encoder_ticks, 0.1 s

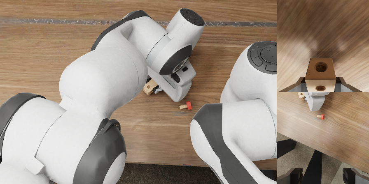R joints 7 -23 0 -154 -1 126 30, 365 -209 265, -8 -3 -100, 38 -92 0, 56. L joints -23 51 -10 -85 17 111 53, 548 -43 36, -27 32 -91, -74 -67 -1, 27. Camera 152 -1 1013, 36 0 -93, 0 -100 0
2124,1791,2050,298,2032,3483,2393,56,1790,2631,1937,1078,2238,3317,2653,27

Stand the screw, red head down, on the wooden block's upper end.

2124,1791,2050,298,2032,3483,2393,56,1842,2504,1908,910,2246,3477,2740,17
